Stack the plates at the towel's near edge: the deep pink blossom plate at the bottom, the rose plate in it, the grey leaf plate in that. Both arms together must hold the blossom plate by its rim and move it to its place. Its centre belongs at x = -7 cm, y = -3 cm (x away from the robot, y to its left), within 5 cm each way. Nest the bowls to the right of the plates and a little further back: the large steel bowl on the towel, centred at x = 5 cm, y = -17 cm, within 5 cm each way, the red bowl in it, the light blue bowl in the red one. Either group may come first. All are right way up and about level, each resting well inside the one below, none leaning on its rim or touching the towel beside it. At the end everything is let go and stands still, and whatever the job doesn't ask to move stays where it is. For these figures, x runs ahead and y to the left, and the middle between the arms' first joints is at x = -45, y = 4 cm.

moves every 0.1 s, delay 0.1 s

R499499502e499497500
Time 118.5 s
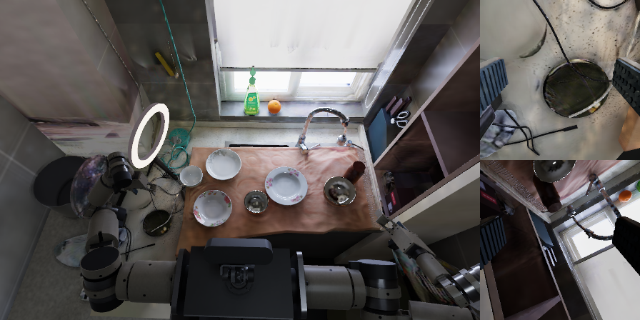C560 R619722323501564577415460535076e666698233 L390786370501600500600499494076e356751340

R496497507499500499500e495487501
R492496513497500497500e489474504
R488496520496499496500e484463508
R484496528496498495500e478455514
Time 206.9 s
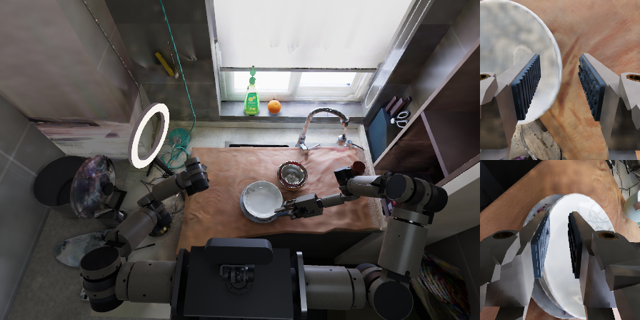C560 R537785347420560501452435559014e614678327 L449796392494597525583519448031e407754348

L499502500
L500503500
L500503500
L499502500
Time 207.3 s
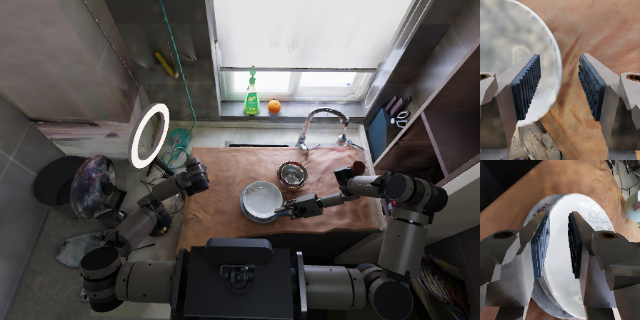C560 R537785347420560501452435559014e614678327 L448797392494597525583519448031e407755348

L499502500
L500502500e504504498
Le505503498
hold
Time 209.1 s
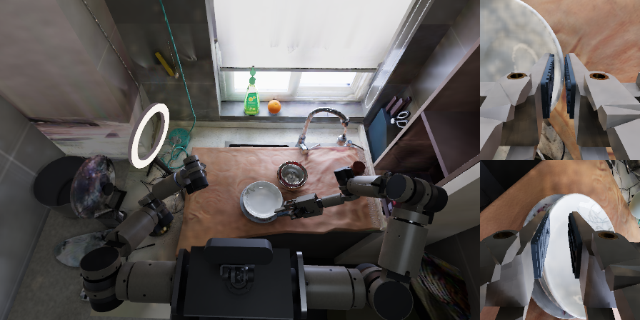C560 R537785347420560501452435559014e614678327 L448791392493597525583519448008e408752348

L501498501
hold
hold
hold
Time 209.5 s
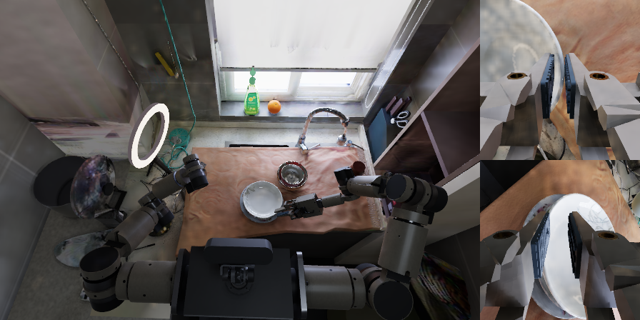C560 R537785347420560501452435559014e614678327 L448790393494597525583519448008e409751348

L504500499500503501492e503499500
L516502495499511501492e507500499
L531503490499520500492e513501497
L542504486499527500492e517501496
L548504483499532500492e519500495
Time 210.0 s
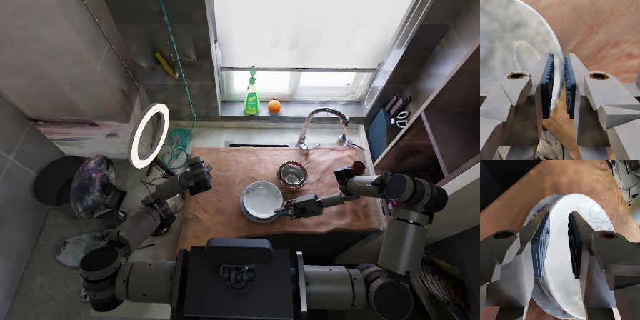C560 R537785347420560501452435559014e614678327 L460791388500597525565519426008e414751347

L548502481499532499492e519500495
L543501481500529499492e518500495
L534501483500523500492e514499495
L521501489500513500492e509499497
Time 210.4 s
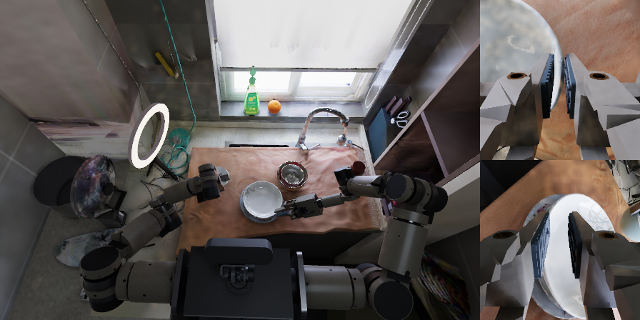C560 R537785347420560501452435559014e614678327 L478792380511597522528518406008e420751345

L508500496500505500492e503500499
hold
hold
hold
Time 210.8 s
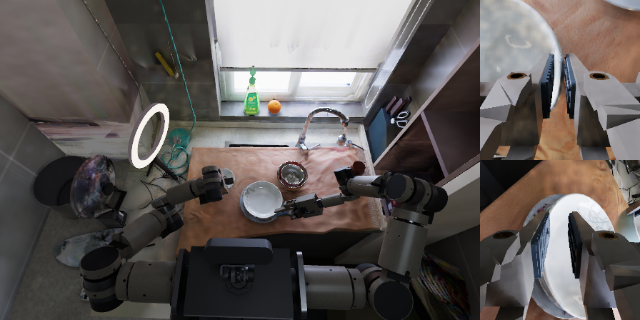C560 R537785347420560501452435559014e614678327 L480792379512597521524518405008e422751344

hold
L500502500
L500504500500500499492
L500504500
L500504500
L500503499
L500503499
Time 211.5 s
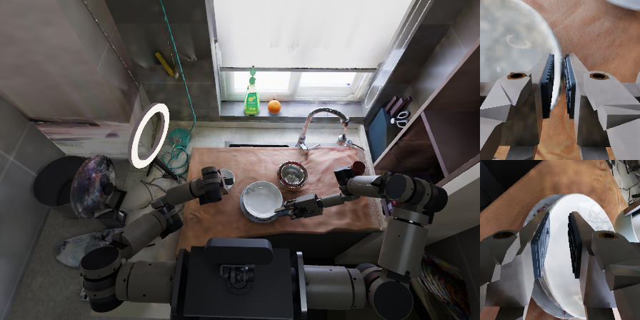C560 R537785347420560501452435559014e614678327 L480794379512597521524518405008e421753344

L500503500
L500503500500499499492
L500503500
L499503500
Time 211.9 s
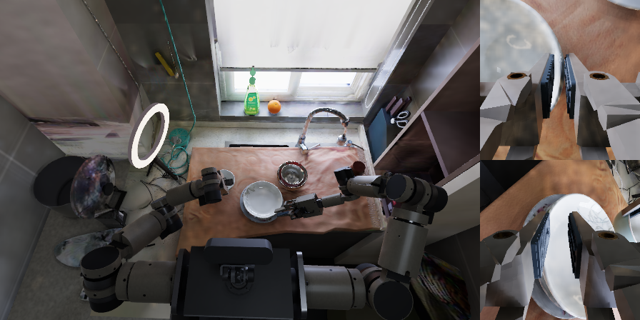C560 R537785347420560501452435559014e614678327 L480795379513597521525518405008e421754344

L499502500
L500502500
L500503499
L500503499
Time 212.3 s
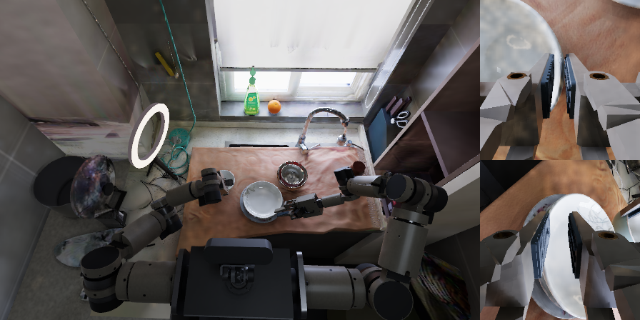C560 R537785347420560501452435559014e614678327 L480796379513597521525518405008e420754344

L500503500
L500502500500500499492
L500502500
hold
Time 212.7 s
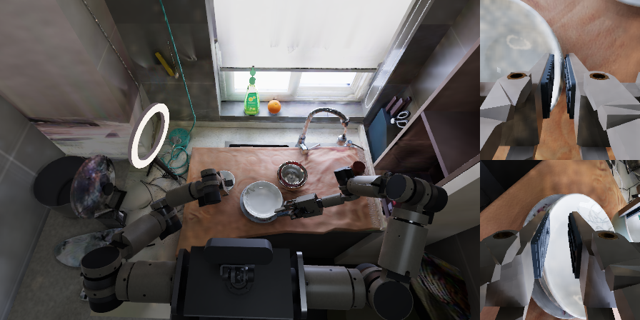C560 R537785347420560501452435559014e614678327 L480797379514597521525517405008e420755344

hold
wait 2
L500500500500500500516
L500500500500500500516
L500500500500500500513
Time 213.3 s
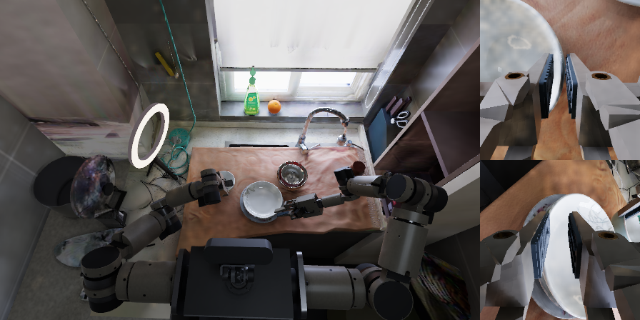C560 R537785347420560501452435559014e614678327 L480797379514597521525517405020e420756344

hold
hold
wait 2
L500494499
L500488499
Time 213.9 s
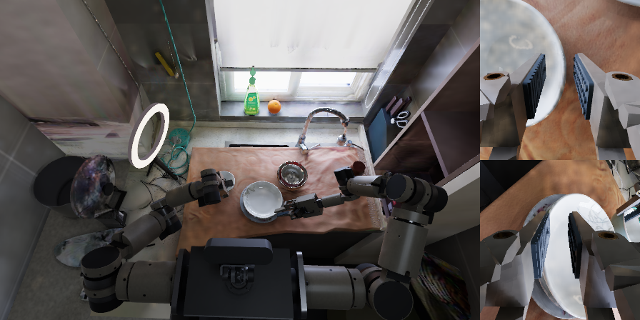C560 R537785347420560501452435559014e614678327 L480796379514597521525517405023e420755344

L500486500
L500486500
L501485499
L501488499
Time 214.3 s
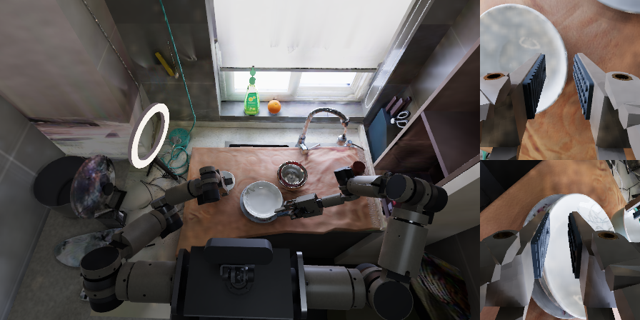C560 R537785347420560501452435559014e614678327 L480790378514597521525517405023e421752345

L501495500
hold
Le497497502
Le496497502
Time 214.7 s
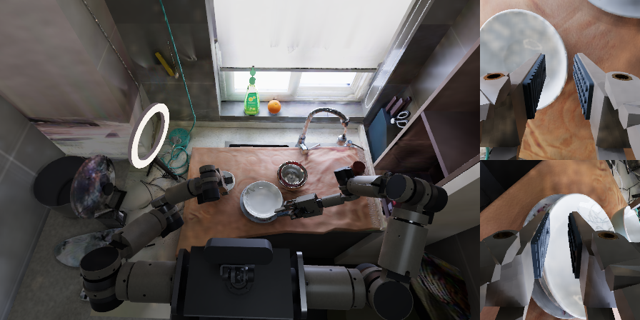C560 R537785347420560501452435559014e614678327 L481789378514597521525517405023e421750345

hold
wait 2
L475488524503487499500e488495505
L426464563509463498500e470487512
L417458564510460497500e467484512
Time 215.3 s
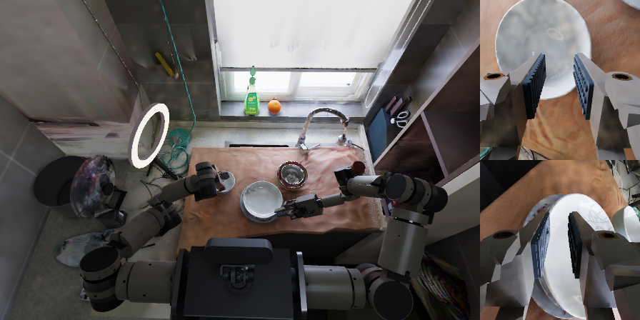C560 R537785347420560501452435559014e614678327 L466782392508595530550522416023e417748347

L459478529505481498500e483491506
L492495505501497499500
hold
hold
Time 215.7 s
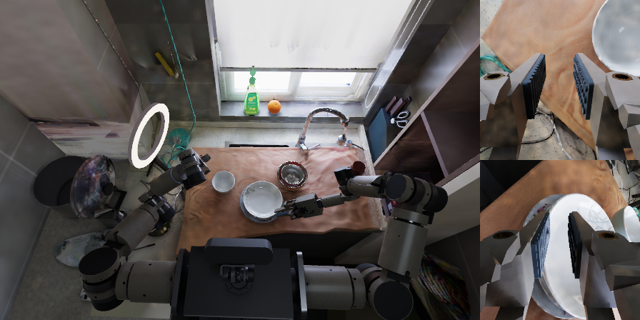C560 R537785347420560501452435559014e614678327 L456776399505593535563524426023e411745349

hold
R495501506500501499500e495501502
R483504521500506499500e487503505
R468505539499513499500e478507509
R453505550498518499500e469509510
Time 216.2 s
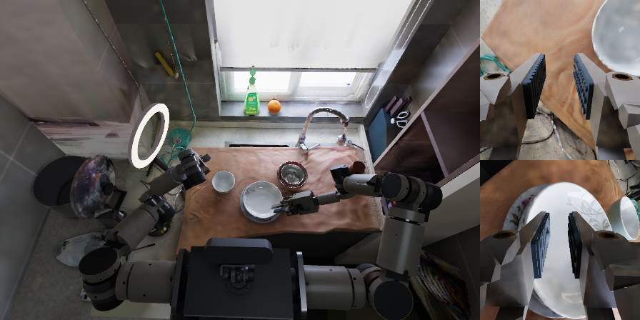C560 R530787357422562509457436564014e608680329 L456776399505593535563524426023e411745349

R438501553496522501500e462512511
R429497548492525504500e458515509
R424494537488527506500e456517507
R424493523484528508500e456518504
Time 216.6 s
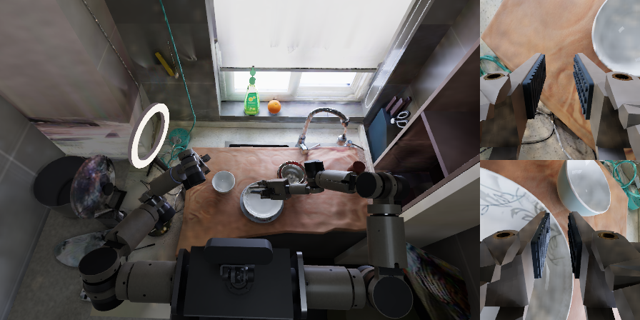C560 R502786380427561532489444582014e592686333 L456776399505593535563524426023e411745349

R428494508481527510500e458519501
R437496494479524509500e463517498
R449498486479520508500e469514497
R462499484483515506500e477511496
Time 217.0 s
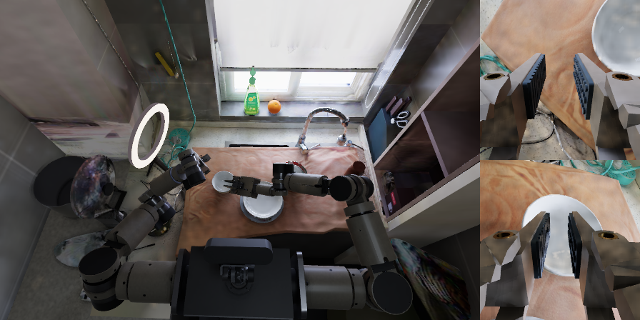C560 R475784381433562540529472591014e577692334 L456776399505593535563524426023e411745349

R479501488490508503500e485505496
R492500495497502501500e494501498
R498500499
hold
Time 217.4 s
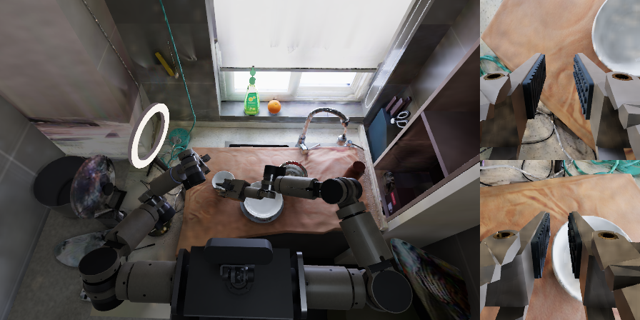C560 R470784378433563540536481591014e572695333 L456776399505593535563524426023e411745349

hold
hold
R500505500500500500518
R501510501500500500518
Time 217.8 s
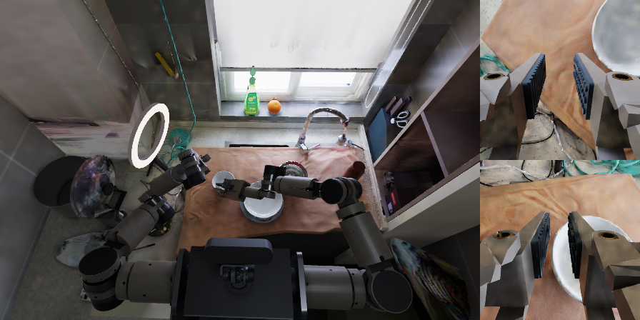C560 R470785378433563540536480591019e572695333 L456776399505593535563524426023e411745349

R501510501500500500513
R500509501
R500509501
R500508501
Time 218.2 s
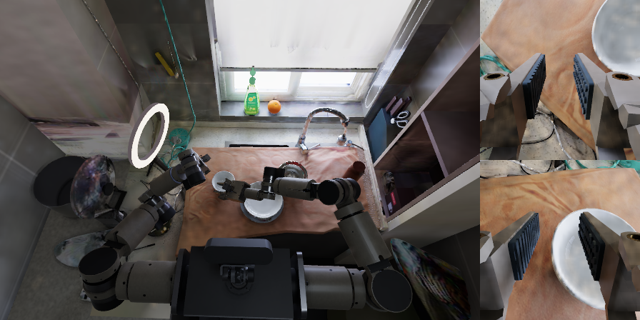C560 R470789379433563540536480591031e571697333 L456776399505593535563524426023e411745349

R500506501
R500505501
R501505500
R501505500
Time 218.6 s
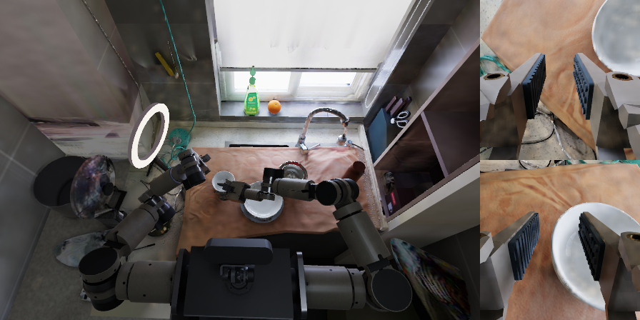C560 R470791379433563540536481591031e570698334 L456776399505593535563524426023e411745349

R500504501
R500504501
R500504500
R500504500
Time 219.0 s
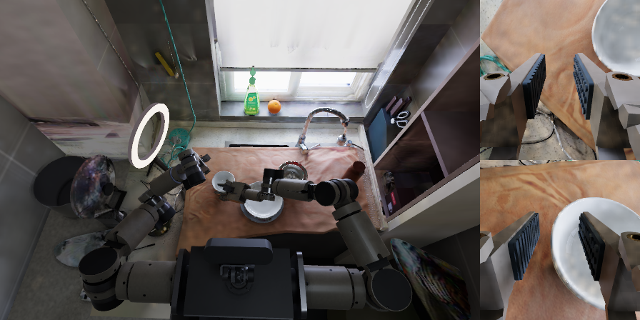C560 R470793379433563540536480591031e569699334 L456776399505593535563524426023e411745349

R500503500
R500503500
R500503501
R500502501
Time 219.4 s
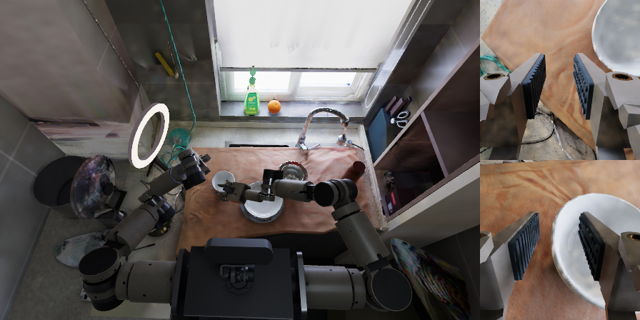C560 R470794379433563540536480591031e568700334 L456776399505593535563524426023e411745349

R500502500
R500502500
R500502500
R500503500
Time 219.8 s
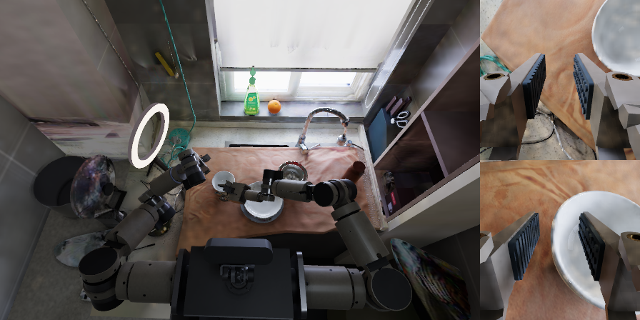C560 R470795379433563540536480591031e568701334 L456776399505593535563524426023e411745349

R500503500
R500502501
R500502501
R500502500
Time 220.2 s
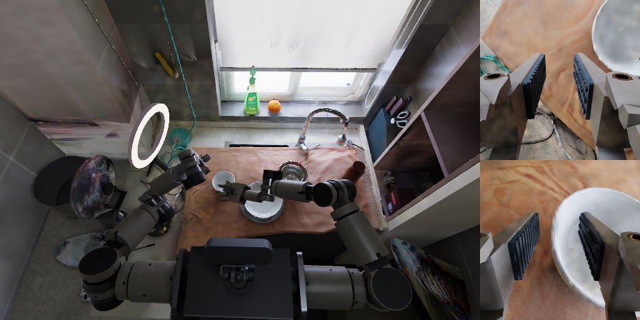C560 R470796380433563540536480591031e568701334 L456776399505593535563524426023e411745349

hold
hold
hold
hold
R500500500500501500469
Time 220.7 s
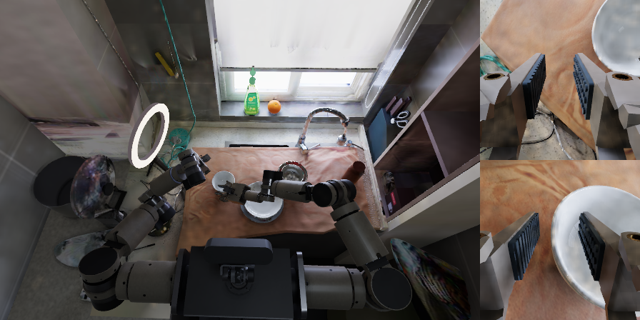C560 R470796380433563540536480591031e568702334 L456776399505593535563524426023e411745349

R500500500500501500469
R500500500500500500479e502501502
R500500500500500500494e503502503
R500500500500500500494
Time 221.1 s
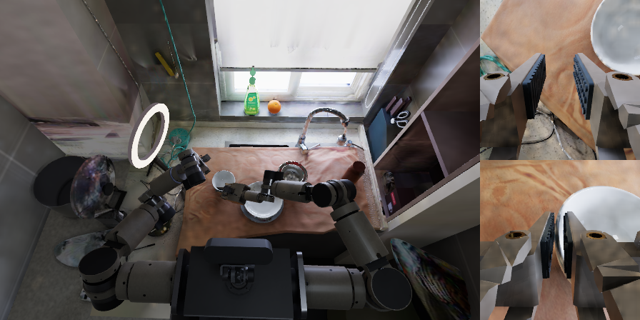C560 R470796379434563540536481591007e568701334 L456776399505593535563524426023e411745349

R500500500500500500494
R500494500
R500488500
R500485501
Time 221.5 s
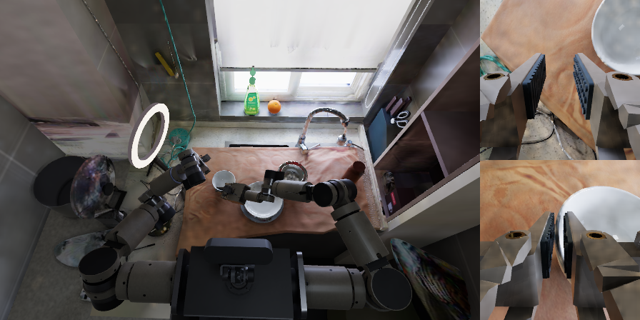C560 R470794379434563540536481591007e569700334 L456776399505593535563524426023e411745349

R500485501
R499486500
R499492500
R500497500
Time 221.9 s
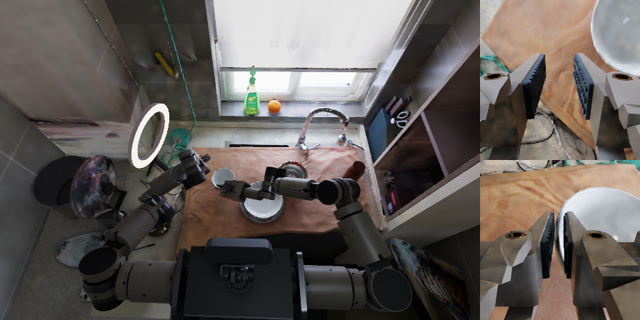C560 R470789380434563540536481591007e571698334 L456776399505593535563524426023e411745349

hold
hold
hold
R508498506502500500494e505497501
R532494523506500499494e515487500
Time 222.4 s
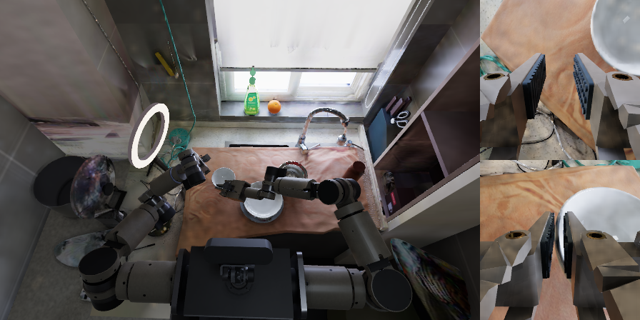C560 R471788381433563541536480591007e574695334 L456776399505593535563524426023e411745349

R564488540510501497494e529474498
R589480544510501497494e539463492
R608476536507502497494e547457485
R616474518502503497494e552456478
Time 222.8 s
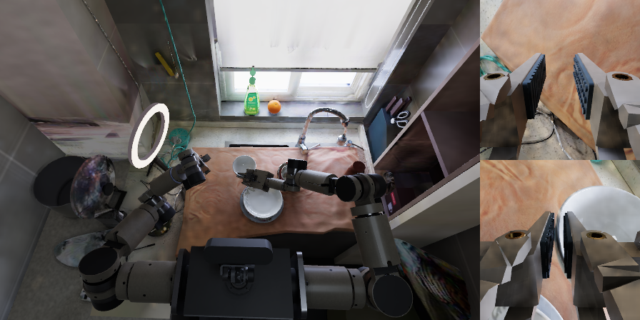C560 R507781395436560549536467587007e587683330 L456776399505593535563524426023e411745349

R613475498496504499494e552459472
R596478482492504502494e547467470
R571484476492504503494e537477474
R541490482495503502494e522487483
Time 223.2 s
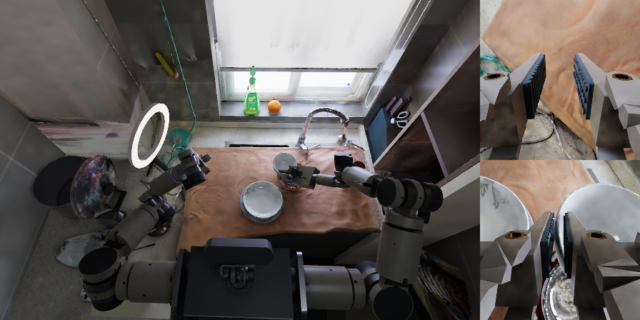C560 R548773388438564545541477588007e605670320 L456776399505593535563524426023e411745349

R514495494e508495493
R502498500
hold
hold
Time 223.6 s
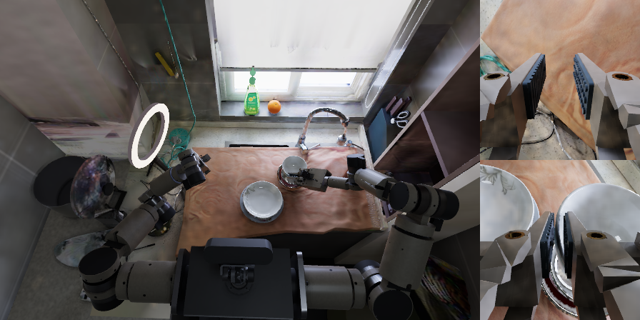C560 R552772386438564545542479588007e609667317 L456776399505593535563524426023e411745349

hold
R499504501
R500509502
R500510501
R500509501
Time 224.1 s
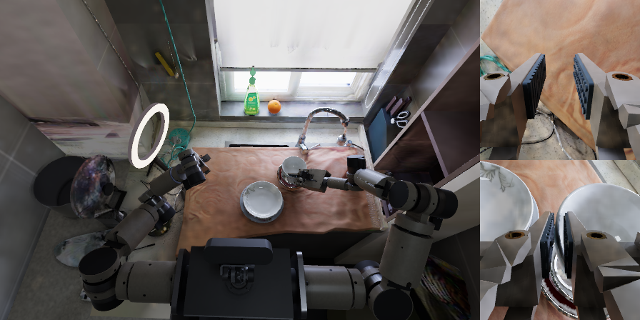C560 R552775386438564545542478588007e610669318 L456776399505593535563524426023e411745349

R500508501
R500507501
R500505501499500500494
R500505501
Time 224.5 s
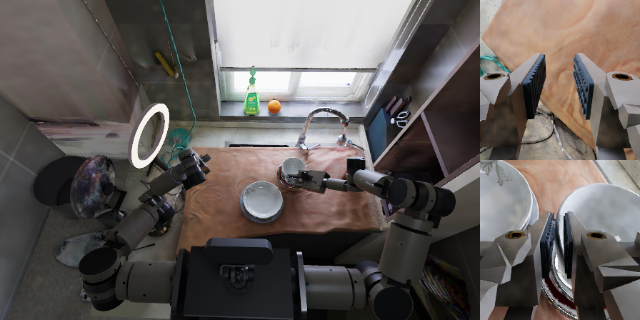C560 R552778387438564545542479588007e610671321 L456776399505593535563524426023e411745349

R499505500
R499505500
R500504501
R500504501
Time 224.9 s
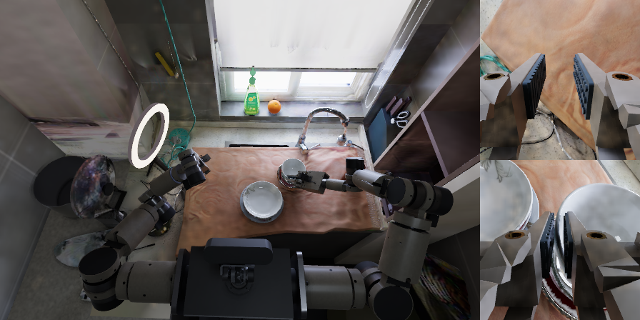C560 R552780387438565545542479588007e611672322 L456776399505593535563524426023e411745349

R500504500
R500503500
R500502501
R500502501
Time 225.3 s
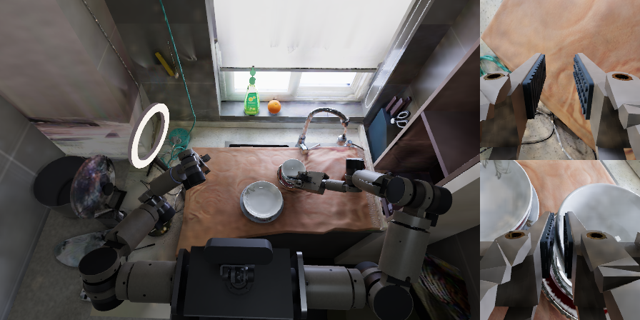C560 R552781387438565545542479588007e611673323 L456776399505593535563524426023e411745349

R500503500
R500502500
R500502501
R499502501
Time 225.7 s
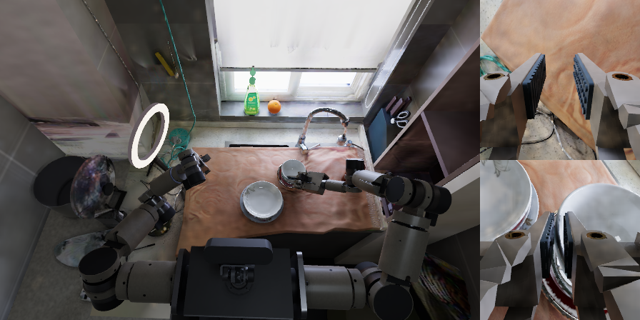C560 R552782387438565545542479588007e611674324 L456776399505593535563524426023e411745349

R499502500
R500502500
R500503501
R500503501
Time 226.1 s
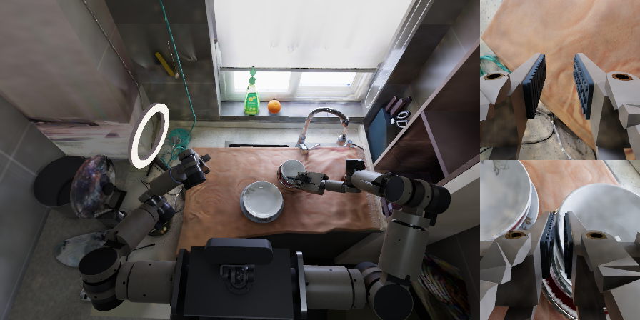C560 R552783387438565545542479588007e612675324 L456776399505593535563524426023e411745349

hold
R500501500
hold
hold
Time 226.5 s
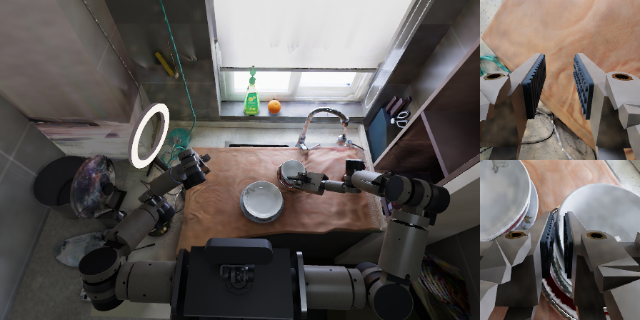C560 R552784387438565545542479588007e612675325 L456776399505593535563524426023e411745349

hold
hold
R500500500499500500534
R500500500499500500534
R500500500500500500527
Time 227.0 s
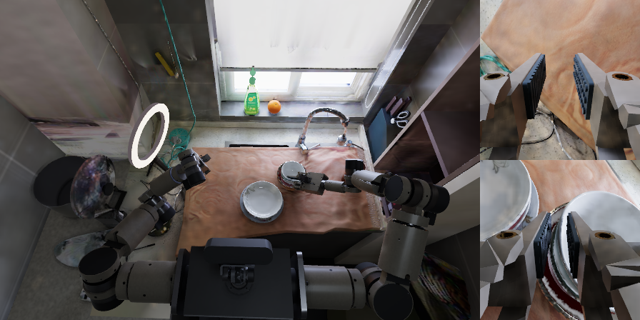C560 R552784387438565544542480589031e611675325 L456776399505593535563524426023e411745349

R500500500500500500509
hold
hold
hold
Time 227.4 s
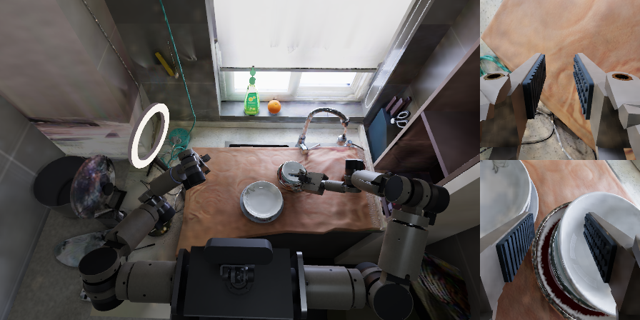C560 R552784387438565544542480588039e611675324 L456776399505593535563524426023e411745349

R500494500
R499488499
R499486499
R500486499
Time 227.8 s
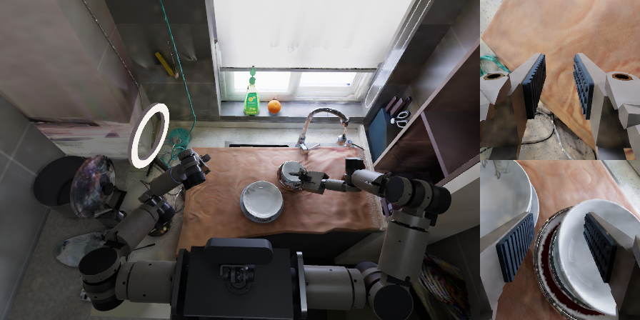C560 R552780387438565544542480589039e610672322 L456776399505593535563524426023e411745349

R500486499
R500486500
R500486500
R500486500
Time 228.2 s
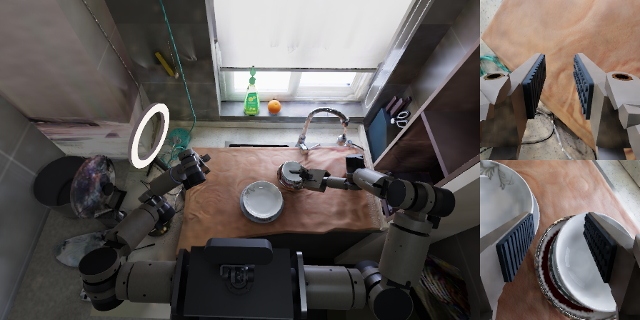C560 R552774387438565544542480589039e608669318 L456776399505593535563524426023e411745349

R500486501
R500486501
R500492500
hold
